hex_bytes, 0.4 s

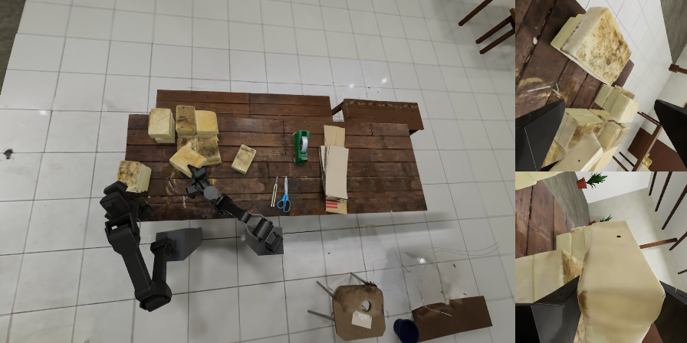R -180 966 243, -68 5 74, 14 -97 20, 44. L -377 880 118, -28 71 65, -48 -69 54, 86. Camera 1135, 14 96 24, 99 -15 0

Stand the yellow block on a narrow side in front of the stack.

88E84F639947853CF8C44800800800800800800000
